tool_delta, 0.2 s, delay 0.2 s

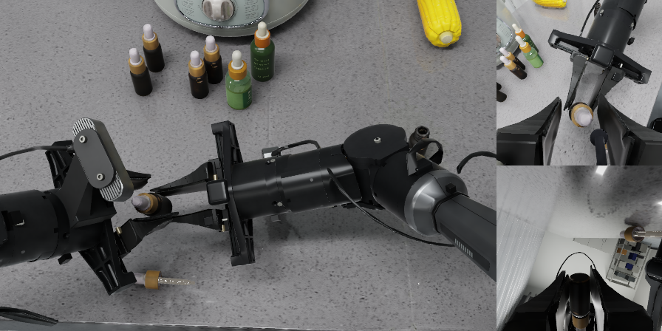R -97 607 314, -95 31 -2, 14 37 -92, 21. L -111 566 298, 60 63 50, 45 25 -86, 37. Camera 690, -2 86 51, 100 2 0

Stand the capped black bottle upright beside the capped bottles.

R500500500500500500490 L494500510501501501498
